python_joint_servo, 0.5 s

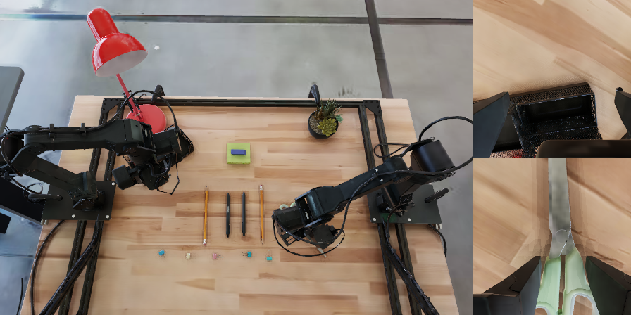R joints 16 98 56 -47 0 -108, -77 -186 26, -1 0 -100, -56 83 1, 33. L joints 15 76 55 -68 0 75, 57 255 112, 1 -1 -100, -49 87 -1, 79. Camera -304 7 1029, 41 0 -91, 1 -100 0
right.servo_j([0.282, 1.717, 0.974, -0.816, -0.002, -1.886])
right.gripper.move(0.033)
left.servo_j([0.267, 1.335, 0.968, -1.192, -0.004, 1.316])
left.gripper.move(0.079)

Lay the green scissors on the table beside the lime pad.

right.servo_j([0.015, 1.704, 1.115, -0.979, -0.002, -1.993])
right.gripper.move(0.029)
left.gripper.move(0.080)
